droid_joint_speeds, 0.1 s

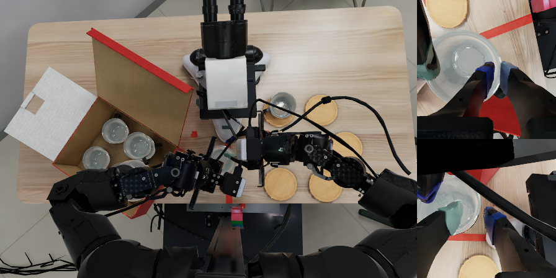R joints 37 54 -69 103 32 34 3, 222 2 204, 5 85 -52, 99 1 12, 23. L joints -45 -42 74 123 -44 -32 73, 163 30 174, 0 -31 -95, -94 33 -10, 5. Camera 143 -4 926, 14 7 -99, 1 -100 -7

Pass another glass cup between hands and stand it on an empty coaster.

[-0.03, -0.21, -0.04, -0.17, -0.12, -0.05, 0.03, 0.75, -0.02, 0.00, -0.03, 0.01, -0.04, 0.10, 0.04, 1.00]
